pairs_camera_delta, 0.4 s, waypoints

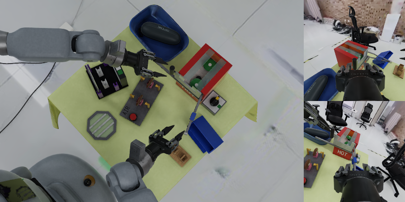R 91 101 1274, 61 -44 65, 79 39 -47, 42. L 47 -114 1303, 84 20 50, -11 97 -21, 43. Camera 1448, 0 -22 -98

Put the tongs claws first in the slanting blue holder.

R: position x=-3 y=-35 z=+37 rotation rx=+2.7 ry=+17.3 rz=-21.6 grip=+4 | L: position x=+0 y=+0 z=+0 rotation rx=+0.0 ry=+0.1 rz=+0.0 grip=+1
